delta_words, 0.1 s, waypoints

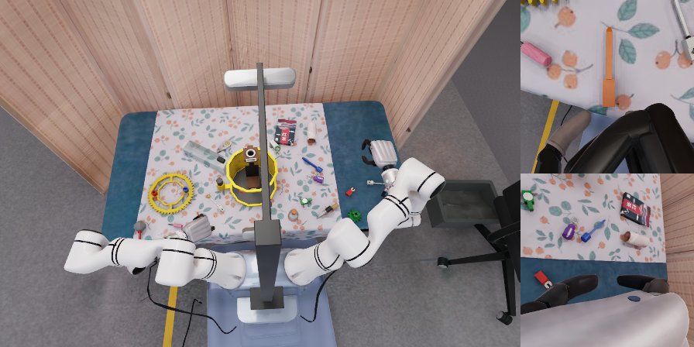R 387 983 620, -50 75 43, -1 -51 86, 21, tips -7 99 117, -21 117 147, -26 82 95, -39 82 75, -57 86 66. L -265 1184 381, -9 99 15, 94 3 35, 35, tips 16 92 118, 38 128 141, 39 81 90, 54 82 79, 65 87 60. Camera 1245, -1 88 48, 100 2 0

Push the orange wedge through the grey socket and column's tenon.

R right 2 down 1 tipaway 0 open 6t500500499i500499500 L left 2 down 32 away 6 tipaway 0 close 3t500500500i500500500
